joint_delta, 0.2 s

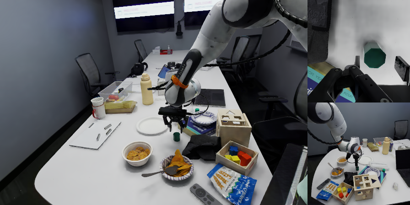R joints -13 44 4 -108 -8 153 63, 608 -90 64, -1 1 -100, 92 40 -1, 58. Camera 86 544 626, 67 -62 -42, -71 -70 -8

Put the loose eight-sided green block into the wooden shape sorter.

R500510498504500506502501
